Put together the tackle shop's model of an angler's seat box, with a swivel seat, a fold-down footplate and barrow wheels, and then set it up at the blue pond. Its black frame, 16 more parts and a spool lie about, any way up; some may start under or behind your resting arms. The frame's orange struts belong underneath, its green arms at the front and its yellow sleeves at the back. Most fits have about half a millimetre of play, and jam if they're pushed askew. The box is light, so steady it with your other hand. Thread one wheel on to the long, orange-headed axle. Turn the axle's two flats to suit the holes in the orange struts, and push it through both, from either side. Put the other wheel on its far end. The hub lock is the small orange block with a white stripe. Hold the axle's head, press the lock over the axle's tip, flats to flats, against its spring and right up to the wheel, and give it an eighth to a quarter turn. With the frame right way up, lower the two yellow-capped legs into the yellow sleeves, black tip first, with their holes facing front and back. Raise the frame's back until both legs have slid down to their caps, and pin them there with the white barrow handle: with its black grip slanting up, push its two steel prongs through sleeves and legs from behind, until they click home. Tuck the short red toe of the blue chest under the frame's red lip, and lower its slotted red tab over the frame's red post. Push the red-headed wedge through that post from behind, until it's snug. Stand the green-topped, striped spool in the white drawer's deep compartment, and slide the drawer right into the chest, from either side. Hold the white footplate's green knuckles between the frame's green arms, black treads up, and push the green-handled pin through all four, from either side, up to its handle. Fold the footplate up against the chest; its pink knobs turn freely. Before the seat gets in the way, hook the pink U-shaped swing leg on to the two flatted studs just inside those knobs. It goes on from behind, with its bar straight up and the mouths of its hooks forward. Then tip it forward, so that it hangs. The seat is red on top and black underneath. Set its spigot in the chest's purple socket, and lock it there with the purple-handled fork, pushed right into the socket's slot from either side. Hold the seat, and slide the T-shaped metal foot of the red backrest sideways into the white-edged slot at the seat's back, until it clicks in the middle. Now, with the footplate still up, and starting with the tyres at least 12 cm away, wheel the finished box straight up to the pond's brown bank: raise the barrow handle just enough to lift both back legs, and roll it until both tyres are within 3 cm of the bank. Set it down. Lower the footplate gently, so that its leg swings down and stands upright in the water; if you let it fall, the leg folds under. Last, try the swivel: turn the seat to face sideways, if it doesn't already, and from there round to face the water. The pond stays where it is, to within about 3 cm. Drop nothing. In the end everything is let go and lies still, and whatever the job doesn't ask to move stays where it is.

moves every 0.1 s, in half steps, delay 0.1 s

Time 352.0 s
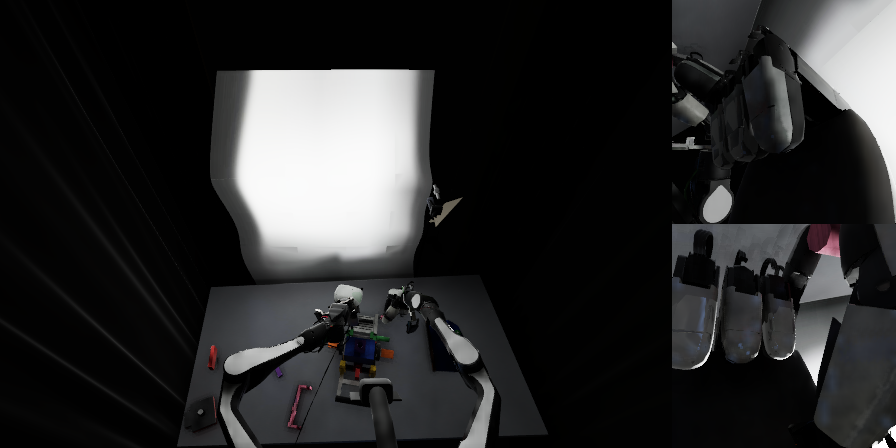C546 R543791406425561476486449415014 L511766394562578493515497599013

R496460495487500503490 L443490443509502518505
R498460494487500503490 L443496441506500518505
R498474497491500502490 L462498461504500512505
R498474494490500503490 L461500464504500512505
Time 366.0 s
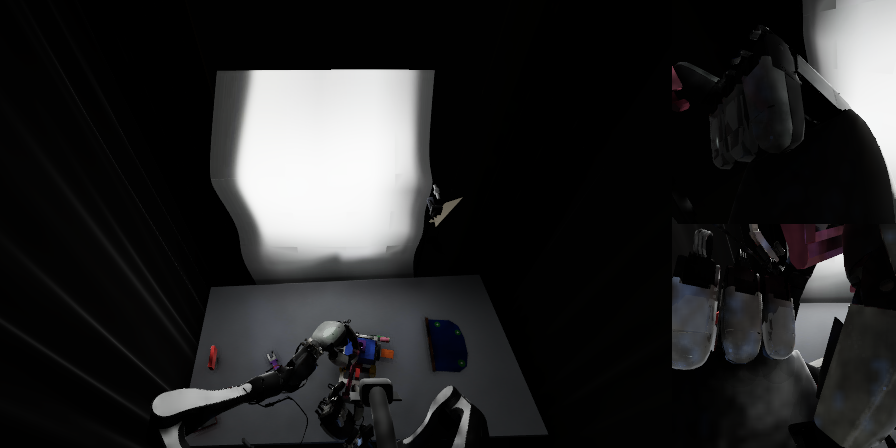C546 R505753330524446581596500472015 L511746352595517475526491596006

R500500500500500500492
R500502500500500500492
R500500500500500500492
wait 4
L500500500500500500517
L500500500500500500517
L500500500501500502513
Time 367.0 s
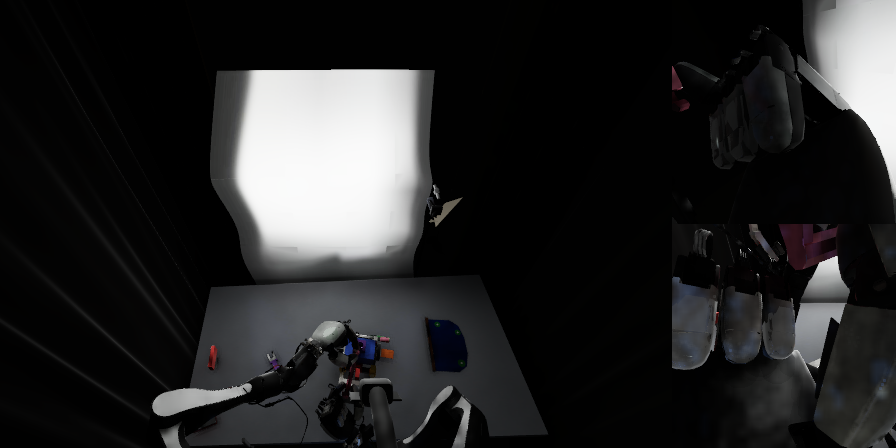C546 R505753330523446581596500472012 L511746352595517475526490596008

L500500500500500500508
L500500500500500500506
L499500498500500500505
L499500498500500500505
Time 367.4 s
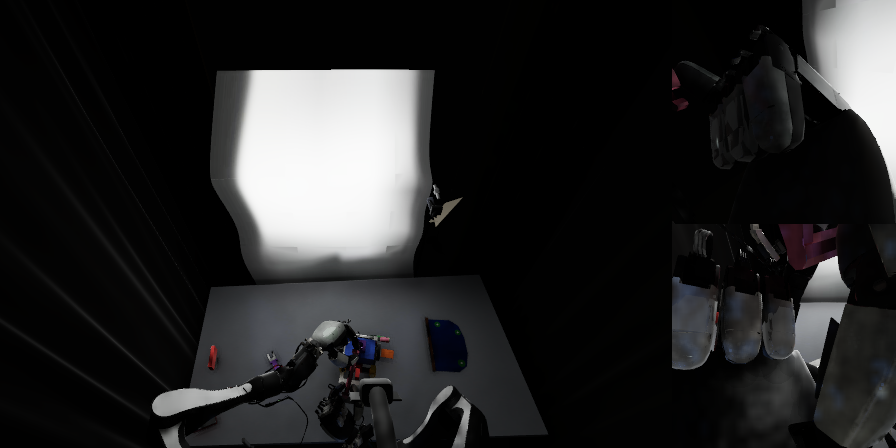C546 R504753330523446581596500472012 L511746353595517476526490596012

L500500500501500502505
L500500500500500500505
hold
hold
